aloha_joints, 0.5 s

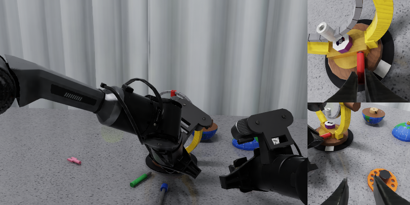R joints 30 65 -19 11 -19 -11, 297 -164 66, 83 36 -42, 43 -90 9, 28. L joints -58 116 -84 59 49 -59, 379 -26 32, 75 2 -66, -36 -82 -44, 8. Camera -311 -83 391, 94 12 -32, 13 -99 0
[-1.016, 2.018, -1.463, 1.024, 0.858, -1.025, 0.08, 0.515, 1.133, -0.333, 0.197, -0.335, -0.191, 0.28]

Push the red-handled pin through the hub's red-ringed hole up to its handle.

[-1.010, 2.022, -1.474, 1.021, 0.851, -1.019, 0.00, 0.515, 1.133, -0.333, 0.197, -0.335, -0.191, 0.28]
